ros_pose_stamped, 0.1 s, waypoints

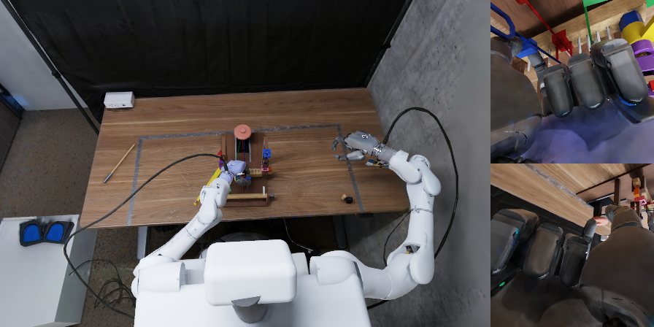R 491 -371 274, 17 39 -91, -94 -21 -26, 19, tips -58 -152 235, -55 -176 234, -27 -148 136, -6 -149 133, 15 -156 127. L 468 -31 114, -4 -35 -94, 99 12 -8, 8, tips -49 163 224, -49 179 226, -23 156 128, -5 159 123, 14 165 116. Camera -113 17 1304, 48 -2 -87, -4 -100 0
right_pose: {position: {x: 0.4910, y: -0.3709, z: 0.2744}, orientation: {x: -0.774, y: 0.595, z: 0.054, w: 0.210}}
right_gripper: {position: 0.0190}
right_thumb: {thumb_x: -0.0583, thumb_y: -0.1517, thumb_z: 0.2346}
right_index: {index_x: -0.0552, index_y: -0.1759, index_z: 0.2340}
right_middle: {middle_x: -0.0271, middle_y: -0.1483, middle_z: 0.1364}
right_ring: {ring_x: -0.0058, ring_y: -0.1494, ring_z: 0.1334}
right_little: {little_x: 0.0151, little_y: -0.1558, little_z: 0.1274}
left_pose: {position: {x: 0.4678, y: -0.0310, z: 0.1138}, orientation: {x: 0.646, y: 0.742, z: -0.147, w: 0.103}}
left_gripper: {position: 0.0078}
left_thumb: {thumb_x: -0.0487, thumb_y: 0.1635, thumb_z: 0.2245}
left_index: {index_x: -0.0492, index_y: 0.1792, index_z: 0.2255}
left_middle: {middle_x: -0.0229, middle_y: 0.1563, middle_z: 0.1282}
left_ring: {ring_x: -0.0046, ring_y: 0.1589, ring_z: 0.1234}
left_little: {little_x: 0.0136, little_y: 0.1651, little_z: 0.1162}

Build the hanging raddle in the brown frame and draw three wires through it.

right_pose: {position: {x: 0.4906, y: -0.3713, z: 0.2743}, orientation: {x: -0.775, y: 0.594, z: 0.054, w: 0.208}}
right_gripper: {position: 0.0209}
right_thumb: {thumb_x: -0.0582, thumb_y: -0.1519, thumb_z: 0.2346}
right_index: {index_x: -0.0550, index_y: -0.1754, index_z: 0.2339}
right_middle: {middle_x: -0.0271, middle_y: -0.1482, middle_z: 0.1365}
left_pose: {position: {x: 0.4698, y: -0.0315, z: 0.1176}, orientation: {x: 0.646, y: 0.742, z: -0.147, w: 0.106}}
left_gripper: {position: 0.0023}
left_thumb: {thumb_x: -0.0489, thumb_y: 0.1630, thumb_z: 0.2247}
left_index: {index_x: -0.0493, index_y: 0.1794, index_z: 0.2256}
left_ring: {ring_x: -0.0045, ring_y: 0.1587, ring_z: 0.1236}
